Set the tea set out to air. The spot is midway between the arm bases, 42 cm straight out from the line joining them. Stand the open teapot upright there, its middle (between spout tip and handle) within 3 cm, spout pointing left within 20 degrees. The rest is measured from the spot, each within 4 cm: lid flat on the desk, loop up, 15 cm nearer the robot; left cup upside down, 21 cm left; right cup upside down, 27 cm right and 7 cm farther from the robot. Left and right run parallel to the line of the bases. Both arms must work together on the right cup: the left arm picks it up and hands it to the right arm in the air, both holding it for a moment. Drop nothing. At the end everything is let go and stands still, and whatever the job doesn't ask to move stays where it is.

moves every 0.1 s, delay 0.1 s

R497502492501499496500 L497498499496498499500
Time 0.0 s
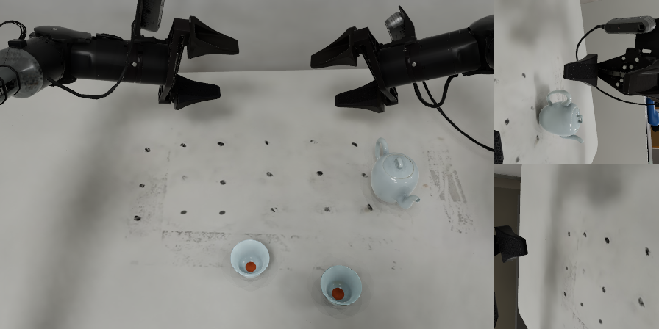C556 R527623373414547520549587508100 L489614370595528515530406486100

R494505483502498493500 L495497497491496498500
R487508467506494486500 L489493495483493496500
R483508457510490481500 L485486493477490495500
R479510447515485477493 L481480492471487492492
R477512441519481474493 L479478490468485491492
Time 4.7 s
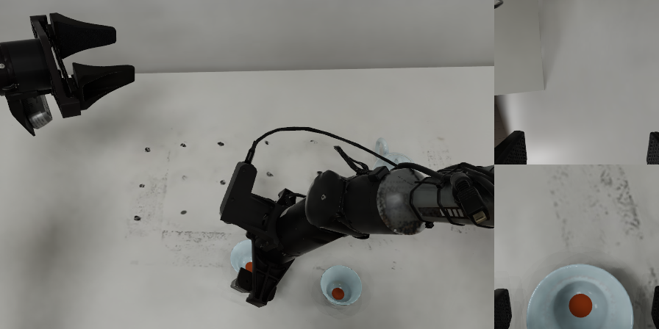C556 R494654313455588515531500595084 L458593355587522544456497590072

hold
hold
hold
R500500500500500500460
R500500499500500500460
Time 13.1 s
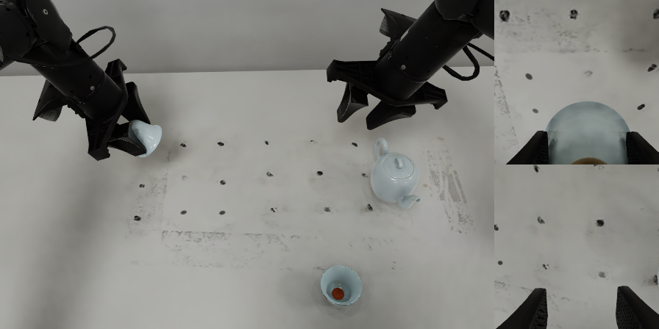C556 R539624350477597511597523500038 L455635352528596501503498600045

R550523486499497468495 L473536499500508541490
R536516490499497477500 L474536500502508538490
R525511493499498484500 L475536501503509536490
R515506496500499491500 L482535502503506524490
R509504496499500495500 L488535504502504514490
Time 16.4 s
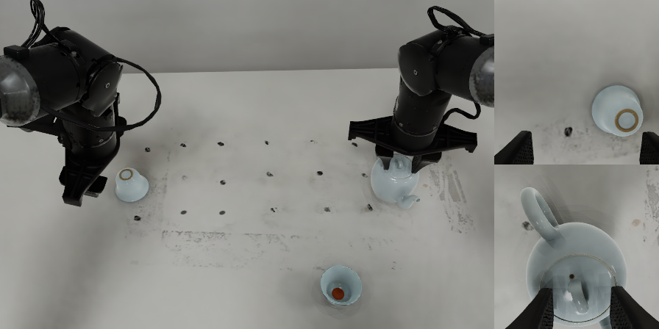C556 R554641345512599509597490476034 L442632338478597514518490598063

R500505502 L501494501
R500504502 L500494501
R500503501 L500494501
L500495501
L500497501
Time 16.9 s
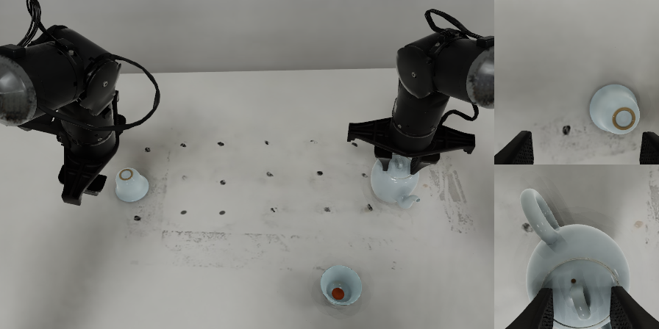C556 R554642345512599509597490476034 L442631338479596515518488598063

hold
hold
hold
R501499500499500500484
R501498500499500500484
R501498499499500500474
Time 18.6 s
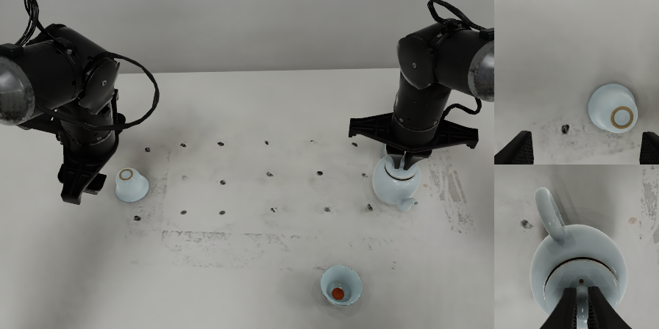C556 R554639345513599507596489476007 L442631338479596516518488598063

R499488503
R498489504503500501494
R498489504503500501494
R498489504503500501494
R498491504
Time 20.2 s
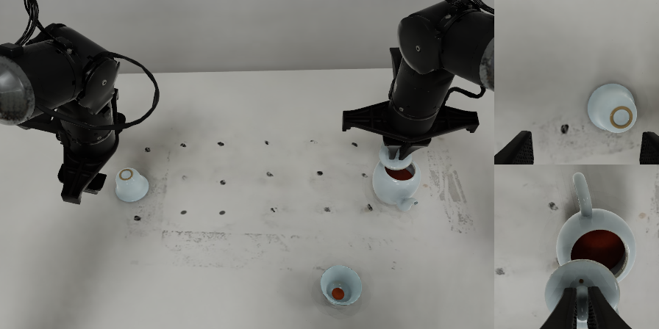C556 R547631342509599510599492494007 L442631338479596516518488598063

R443519466497458502494
R443521467498457503494
R442524467498457503494
R442527467498456502494
R442530466498456502494
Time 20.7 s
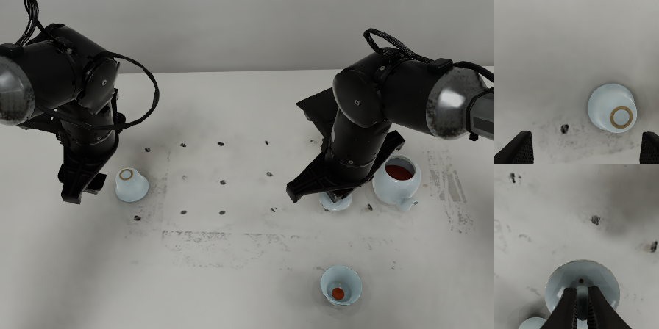C556 R521637327498600509583497556007 L442631338479596516518488598063

R442533464499457502494
R444534465500458503494
R445534466501460503494
R462538476500472502494
R478541485500483501494
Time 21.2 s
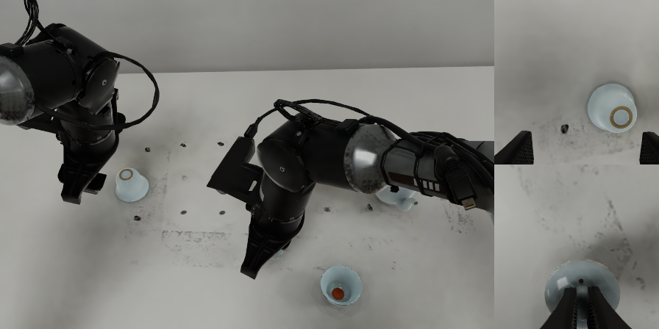C556 R499649313490599504539500592007 L442631338479596516518488598063

R490534495500493501494
R497527498
R500518498
R501512498
R501509498500500500518
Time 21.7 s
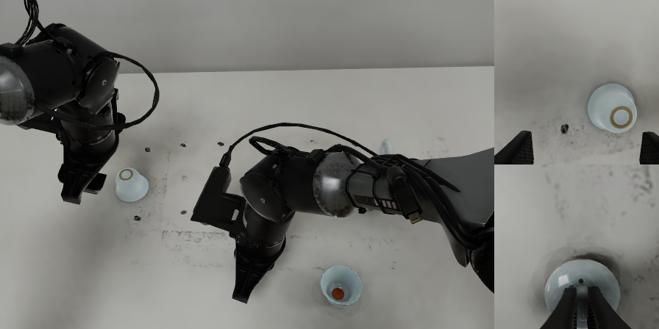C556 R497656312489599504534500594007 L442631338479596516518488598063

R501508497500500499518
R501509497499500499513
R502507498
R501505498
R501503499
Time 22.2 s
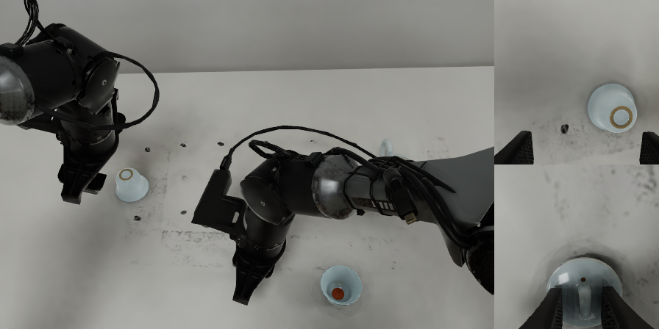C556 R497658312489599504534500594023 L442631338479596516518488598063

R501503499
R501503499
R501503499
R501502499
R501502499
R501502499
R501502499
R501502499
R501502499
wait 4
R501493499
R501484499
R512474505499503499507
R523463511498506499507
R539455524498512501516
R551453533498516502513
R558453537499518503519
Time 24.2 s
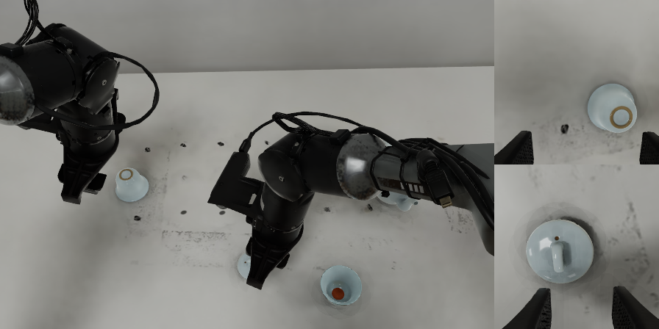C556 R505650316490600502542502591039 L442631338479596516518488598063

R560453536499518503513
R560454535500519504519
R560455536500519504513
R560461539500519505520
R562467539499518504515
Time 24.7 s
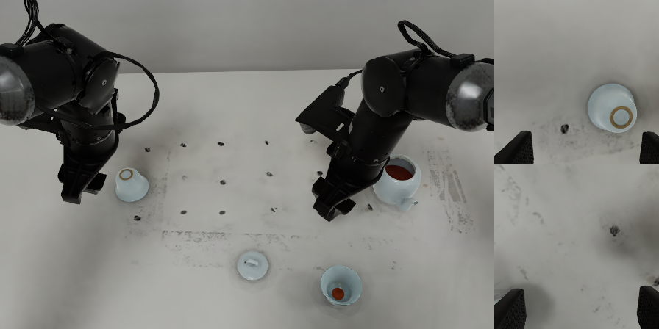C556 R530637330488599502566507575070 L442631338479596516518488598063

R559482536497516503518
R555496533494515503511
R541506524493511502510
R530508517494507502505
R518502511496503502500
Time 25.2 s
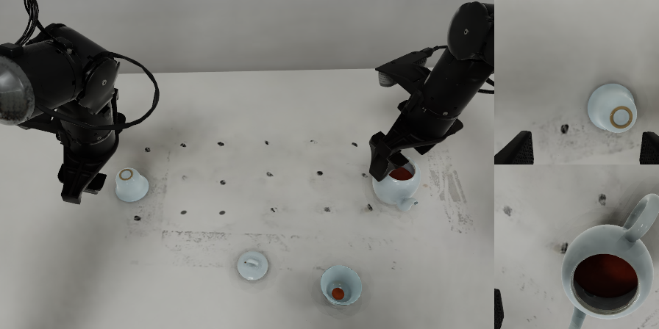C556 R552637343484599497581515556094 L442631338479596516518488598063

R512498508498502502500
R506493506
R503490504
R502488503
R502488503
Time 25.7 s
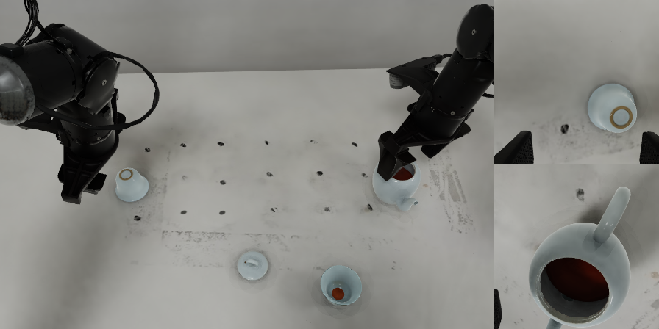C556 R556641345483598494583518553095 L442631338479596516518488598063

R502488503
R502488503
R501490502
R501492501
R500493501
R500495501
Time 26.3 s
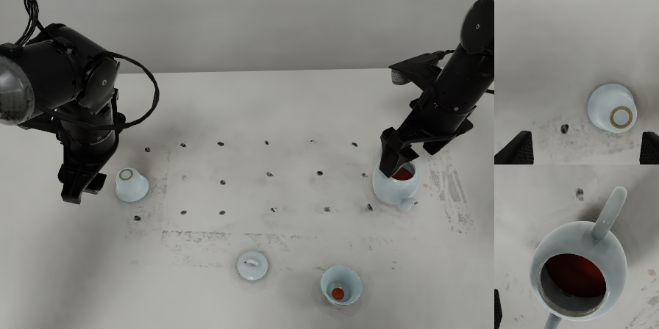C556 R556639345482598494583518553095 L442631338479596516518488598063

R500497501
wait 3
R499506499499503499500
R499511498498507499500
R497522498497509499500
R495533496496510499500
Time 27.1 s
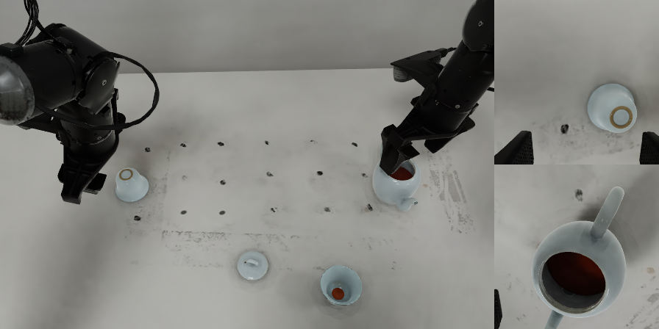C556 R556638345482598495584518551095 L442631338479596516518488598063

R493538496497507499500
R492539496498504500500
R493532496
R494524497
R495516498
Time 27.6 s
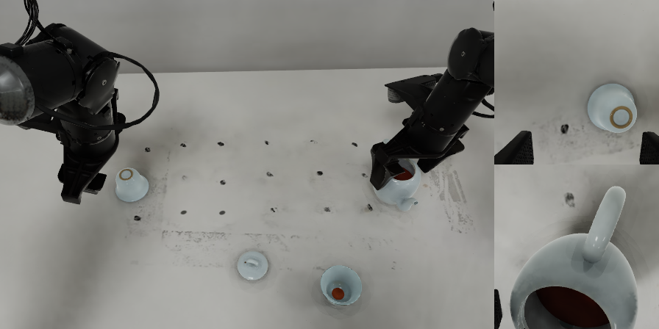C556 R555649345482598494588519543095 L442631338479596516518488598063

R496512498
R496509497
R497509497
R497509496
R497509496
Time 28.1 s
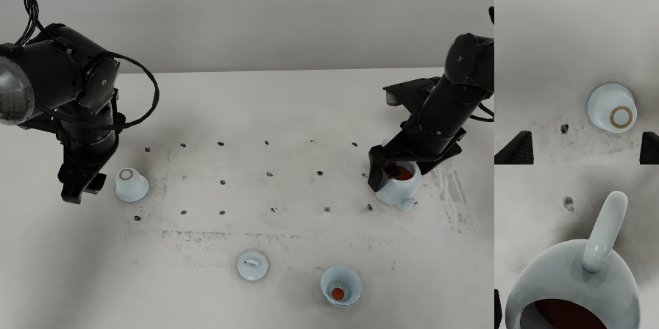C556 R555650345482598494588519543095 L442631338479596516518488598063

R497507497
R498505498
R499502499
hold
hold
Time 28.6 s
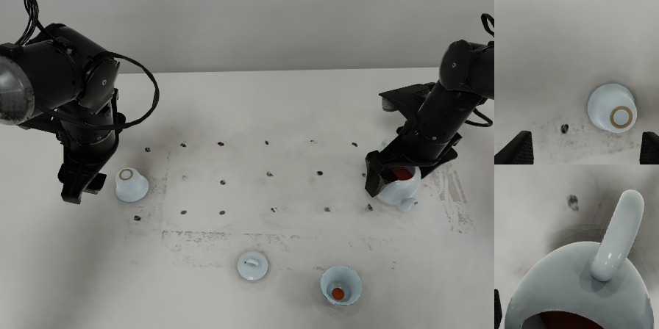C556 R554652344482598493588519543095 L442631338479596516518488598063

hold
R500500500500500500460
R500500500500500500460
R500500500500500500474
R501500500500500500483
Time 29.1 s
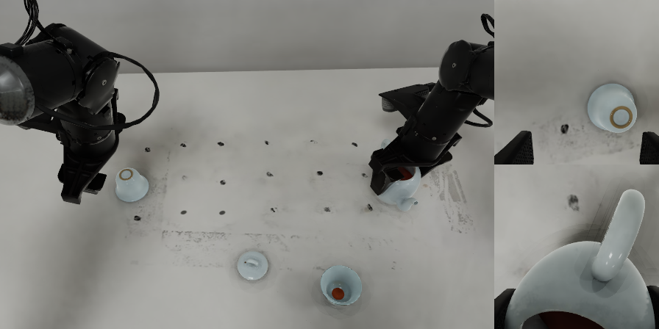C556 R554652344482598493588519543073 L442631338479596516518488598063

R501500500500500500483
R501500500500500500483
R499490500
R498481501500501500490
R486478502500512500490
R474476504501522500490
R461478508502533499490
R454482510502538499490
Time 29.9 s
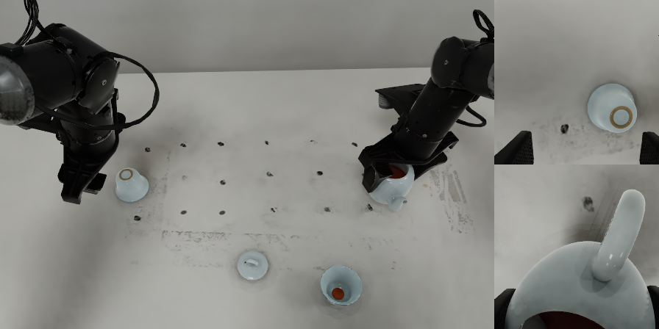C556 R547649343482598493595519526073 L442631338479596516518488598063

R453486511503541500490
R454486513504541500490
R456487514504541500490
R456487514504540499490
R457489513504539499490
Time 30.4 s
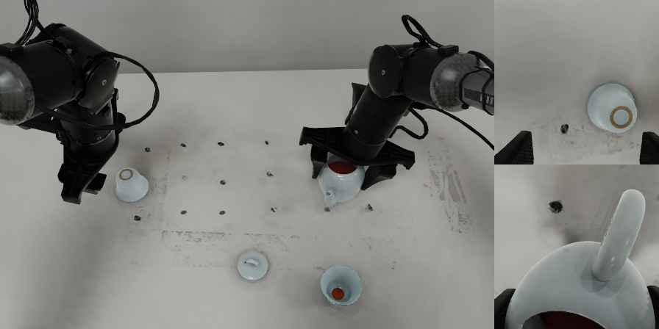C556 R528648345485599503595515471073 L442631338479596516518488598063

R458491512504539500490
R458491512504539500490
R457490512504539500490
R456489511503540500490
R456489509502541500490
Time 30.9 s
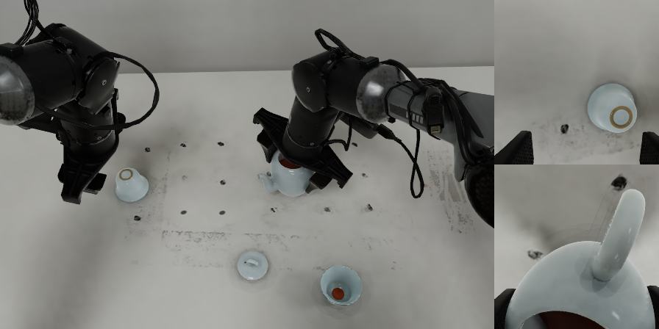C556 R510648349492599512567514428073 L442631338479596516518488598063

R461493508502538499490
R465496507502535499490
R480504506502523499490
R493509505502513499490
R501509505502505499490
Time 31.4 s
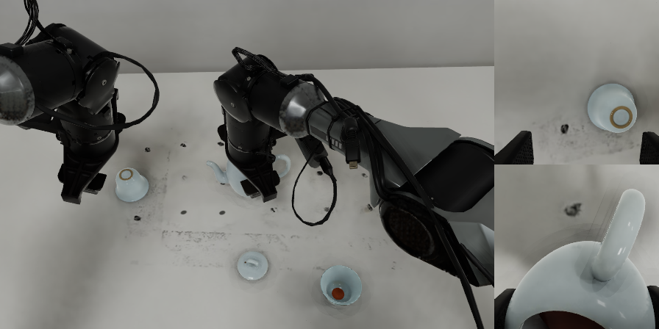C556 R496652349499599513534513407073 L442631338479596516518488598063

R503506507503503500490
R504506506
R504505505
R505505504501501498522
R505505503500501498522
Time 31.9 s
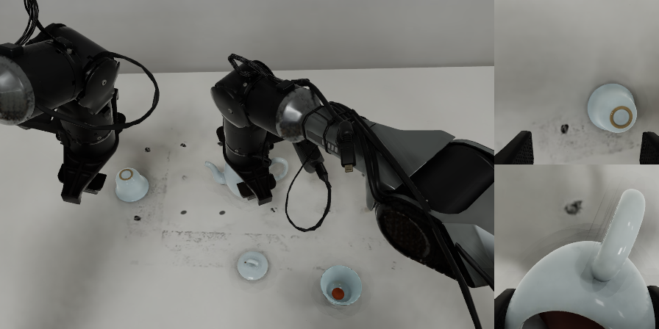C556 R496652350498599515533515407076 L442631338479596516518488598063

R505505503500501498515
R505501503
R504498504
R503498503
R502497502
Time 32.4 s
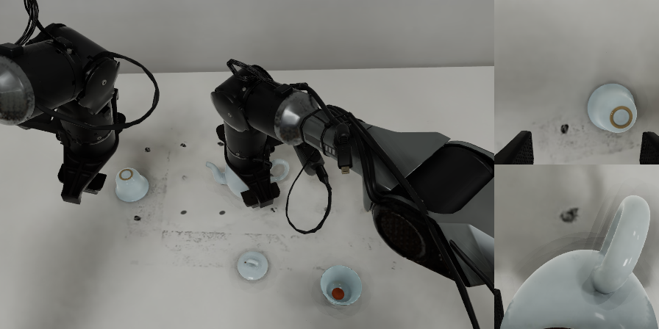C556 R497654350500599515533514407093 L442631338479596516518488598063

R501498502
R500498502
R499498501
R499498501
hold
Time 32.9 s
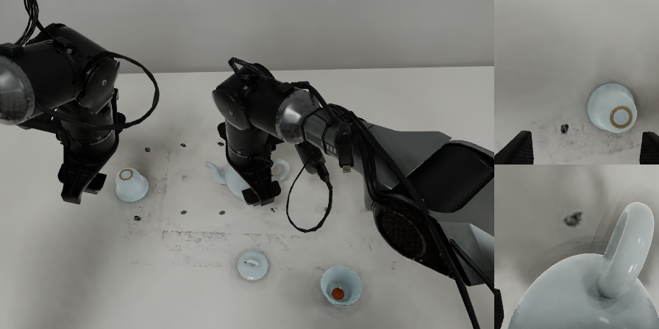C556 R497654351500599516532515406093 L442631338479596516518488598063

hold
hold
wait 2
R500490499 L506501497499506500500
R501480498 L512501495499511500500
R504460497500500504500 L523503489498521500500
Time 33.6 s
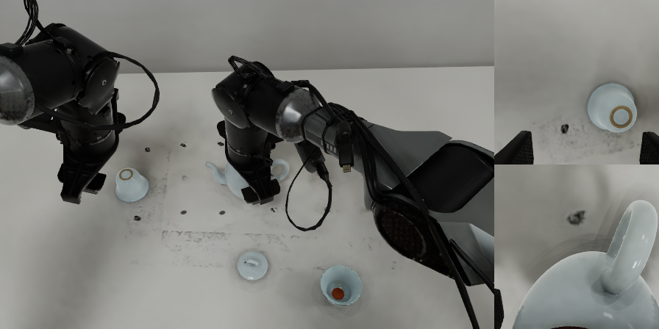C556 R497652351500599516532515406093 L443630338479596517521488597063

R507443497500500508500 L533506483497529500500
R522440500493501520495 L542508478496537500500
R537448501486503529495 L546508477496542500500
R547456503484505537493 L549508476497544500506
R549459505486507540495 L549508475498544500506
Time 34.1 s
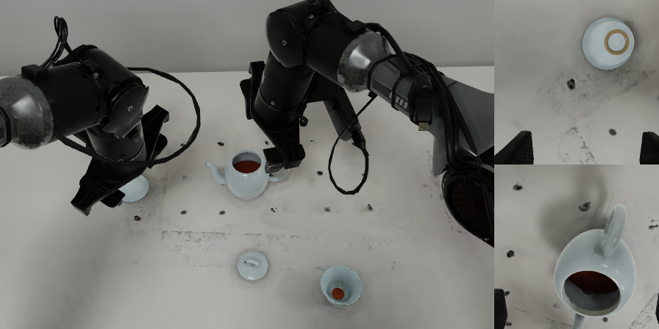C556 R508631353473596507522514404087 L458632332489597521565491576066

R544459505493509541493 L549508475500544500505
R540457505497511542495 L549508475500544500500
R538456506502515542494 L549508475501545500500
R538455509506519540500 L550508474502545500500
R539455511510522537494 L550509474503544500500
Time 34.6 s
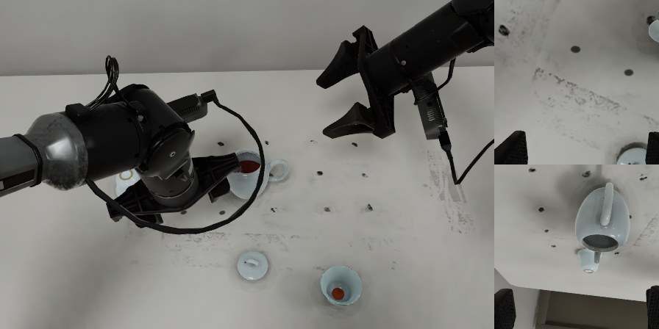C556 R528615354427567513495513401077 L478634323504597524597490524070

R539456512513524534500 L550509474504544500500
R535461511514523528495 L551510473505544501506
R530466510513521522500 L551512472505544501506
R521475508510515514500 L551514472506543501505
R514482506507511509500 L553513473507543500500
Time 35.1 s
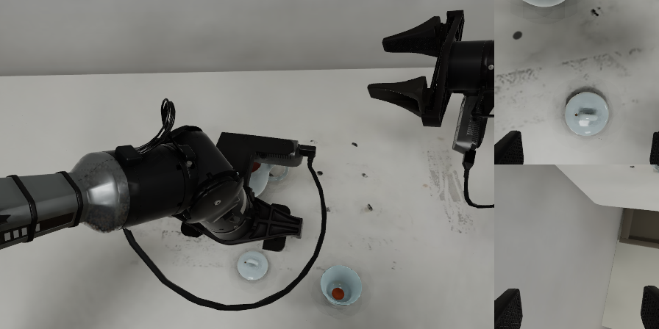C556 R541602358417536543462520410071 L496635314518595524594490468076

R507489503504506505500 L555511474509543500500
R503494502502504503500 L556510474511543499500
R501496501501502502500 L550509477510537498500
R501497500 L544508479509532498500
R500497500 L532507485507522499505
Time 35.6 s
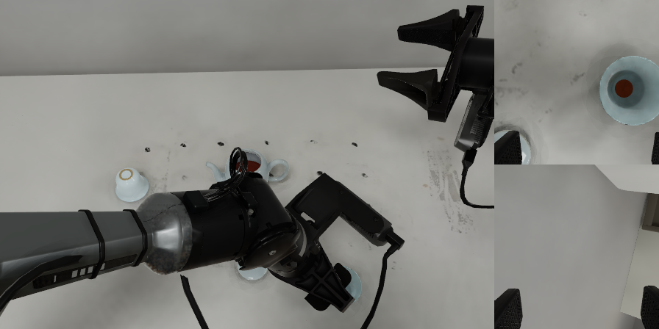C556 R544599359418530549455522413071 L516639304532592521561496421077

R500497500 L523506489505516499505
R500497500 L513505493502508499500
L508504496501504500500
L505504497
L504505497
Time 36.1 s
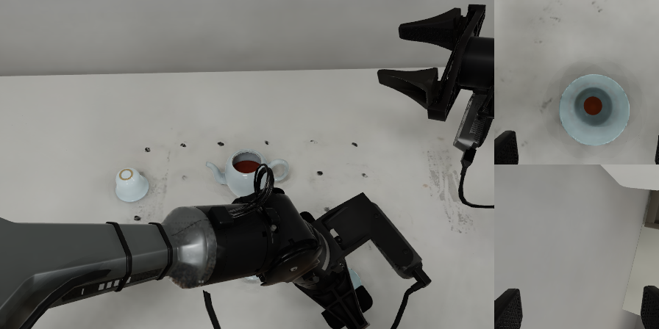C556 R544599359419529550454522414071 L522639301537591520547500412082

L503505497
L503505497
L503504497
L502502499
hold
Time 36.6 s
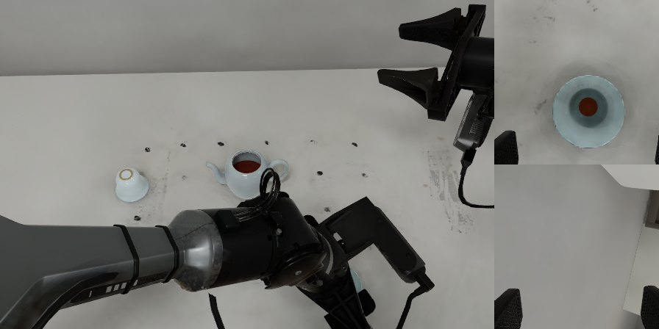C556 R544599359419529551454522414071 L523640301536591519546500411082

hold
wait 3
L503510501
L507520502
L511530504
L513534506
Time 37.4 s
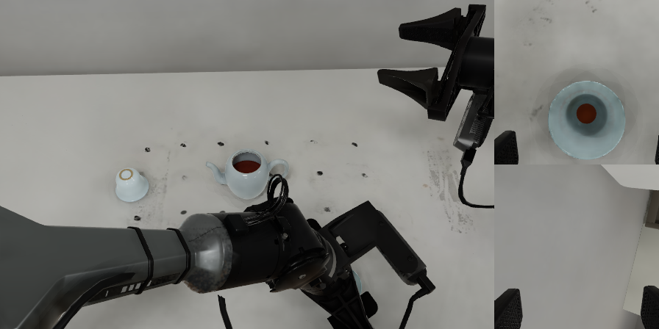C556 R544599359419529551454522414071 L525644301537591519547500412082

L511528506
L509520505
L505510503
L503503502
hold
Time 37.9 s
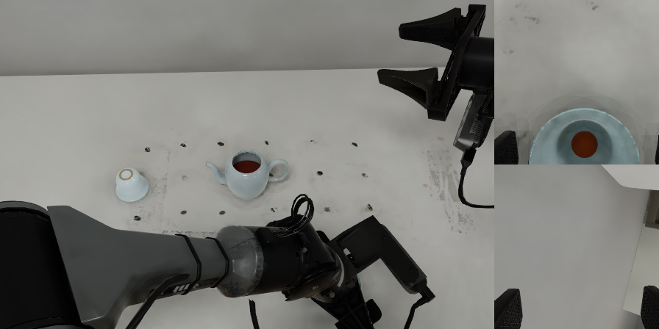C556 R544599359419529551454522414071 L528654302536591519547500412082

hold
hold
hold
L499500501500501500460
L499500500500501500460
L499500500500500500473
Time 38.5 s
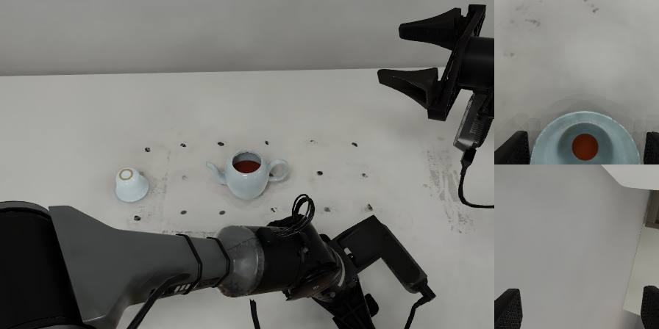C556 R544599359419529551454522414071 L529654303537591519546500411061

L499500500500500500486
L499500500500500500486
L499500500500500500486
L499492501
L499483502499499500490
L498469510495493497490
L498456519492488494490
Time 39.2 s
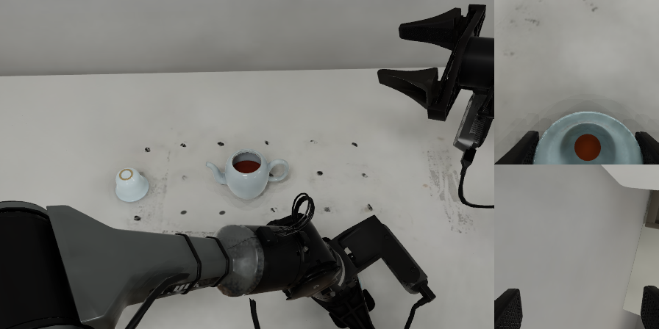C556 R544599359419529551454522414071 L528653303536591518546500411055

L498453533486480489490
L496456543481475486490
L495460547477474483490
L495462547476475480490
L497463547475478478490
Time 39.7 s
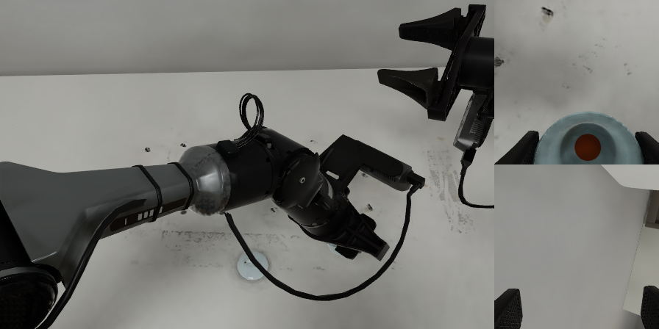C556 R544599359419529551454522414071 L528637318547588512568473432055

L497466547475480476490
L497466547475483473490
L498464547476485471490
L499461548478488468490
L499459549481490466490
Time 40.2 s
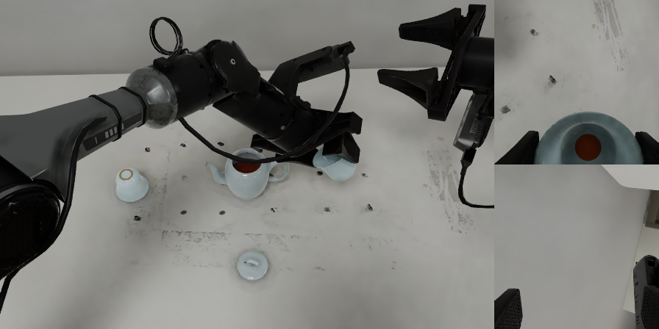C556 R544599359419529551454522414071 L526623342575566503564428473055

L498458549485494463490
L498457549488496461490
L498459543493499462490
L498461537497501464490
R491502504501498500500 L499468525501502472490
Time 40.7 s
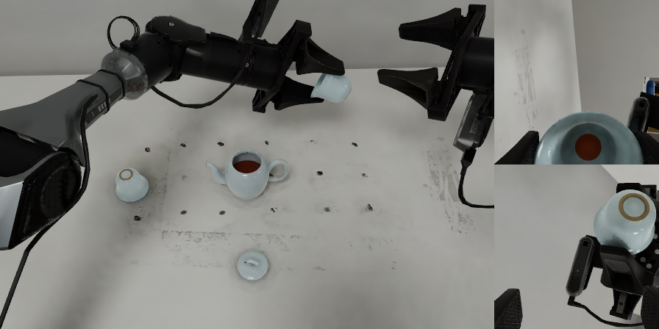C556 R544599359419529551454522414071 L526611365597523505524403492055

R482503507502495500500 L499474515503503479490
R480503509502494500500 L499480506504503486490
R480504509501494500500 L499484502504503490490
R487504506500496500500 L499487499503503494490
R492503503 L499489497502503496490
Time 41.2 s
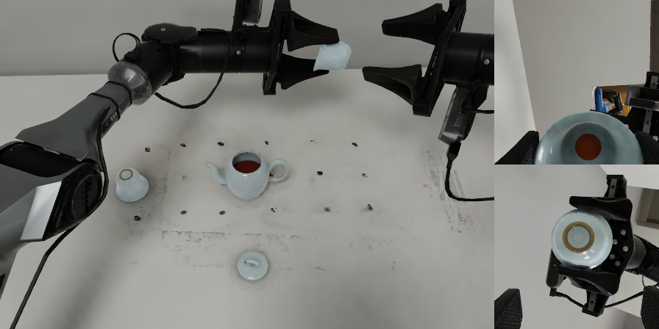C556 R538599362416528547459524412071 L526607371600506505506401489055

R496503502 L498490496501503497490
R497503501 L498491496500502497490
R497503501 L498492496500502497490
R497504501 L498493496500502497490
R498503501 L499493496
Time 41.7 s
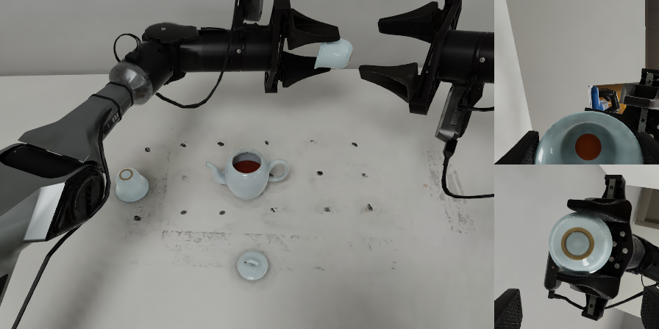C556 R538599362416528547459524412071 L526605370600504504504401489055

R498502500 L499495497
L499497499
L499497500
L500496500
L500496500
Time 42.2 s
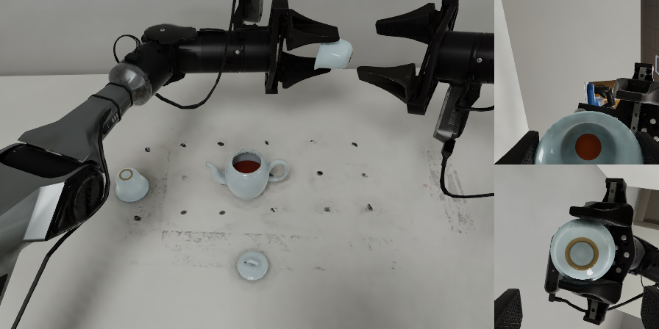C556 R537600362416528546460524412071 L526605369600503503503401489055

L500497500
L500498500
hold
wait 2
R495504503500498500500
R489507506500496499500
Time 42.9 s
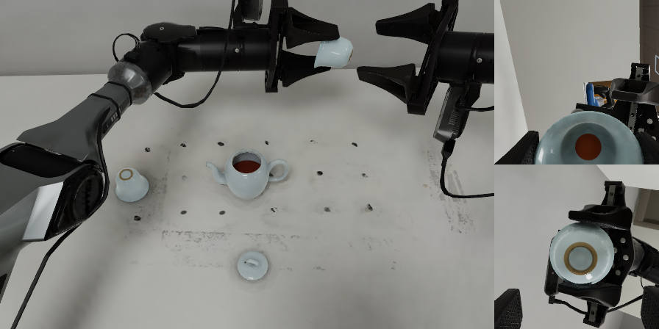C556 R537600363416528546460524411071 L526605369600502503503401489055

R483510510500495498500
R479512511500495498500
R478511511500497499500
R480509511
R485507510
